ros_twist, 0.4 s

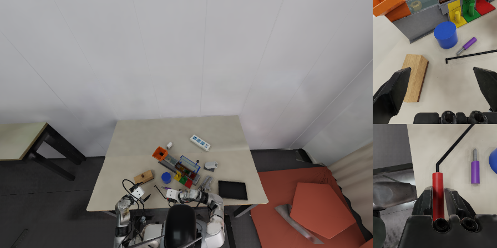R 199 94 51, 6 63 -77, 99 -10 0, 15. L 232 250 132, 69 -44 -57, -69 -64 -34, 82. Camera -47 -39 1093, 65 4 -76, 3 -100 -3

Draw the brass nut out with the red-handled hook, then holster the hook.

right_twist: {linear: {x: 0.083, y: -0.127, z: 0.154}, angular: {x: -0.10, y: -0.65, z: -0.23}}
right_gripper: {position: 0.000}
left_twist: {linear: {x: 0.000, y: 0.000, z: 0.000}, angular: {x: 0.00, y: 0.00, z: 0.00}}
left_gripper: {position: 0.082}
